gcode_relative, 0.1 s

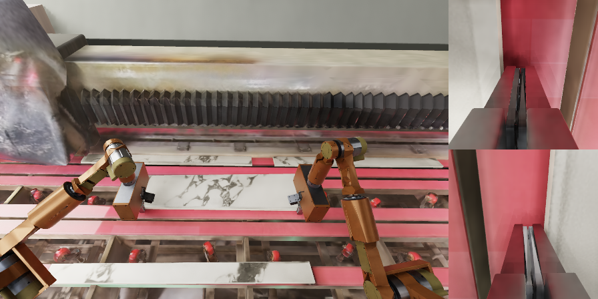R 647 -272 15, 1 0 -100, 100 0 1, 0. L 655 263 16, 2 1 -100, -100 -1 -2, 0. Base. Camera 253 -2 651, 74 -2 -67, -1 -100 1

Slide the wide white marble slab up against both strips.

T2 G91 G1 X0.1 Y-0.3 Z0.0
M100 (base) 4.6 1.2 -0.2
